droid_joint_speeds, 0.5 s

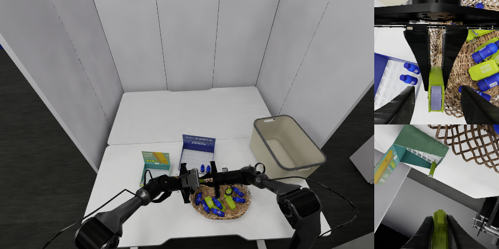R joints 17 106 -55 88 51 24, 329 -20 172, 17 88 -44, -89 -5 -45, 13. L joints -34 92 -59 -44 25 94, 311 8 201, 36 -61 -70, -91 -4 -42, 48. Camera -90 43 994, 70 -1 -72, -5 -100 -3

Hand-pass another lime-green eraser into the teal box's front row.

[0.00, 0.00, 0.00, 0.00, 0.00, 0.00, 1.00, 0.00, 0.02, 0.00, -0.03, -0.02, 0.02, 0.52]
